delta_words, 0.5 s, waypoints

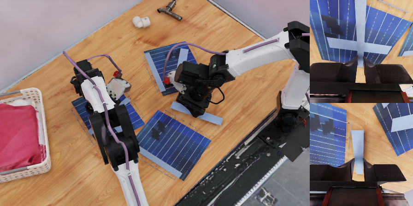R 134 1151 696, -33 94 10, 35 2 94, 29. L -181 1168 668, 18 97 18, 73 -1 -68, 19. Camera 1186, 0 85 53, 100 0 0

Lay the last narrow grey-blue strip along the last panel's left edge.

R left 11 up 20 near 16 tipnear 1 cw 4 tipright 1 close 11 L left 5 up 42 near 2 tipaway 3 ccw 11 tipleft 1 close 13
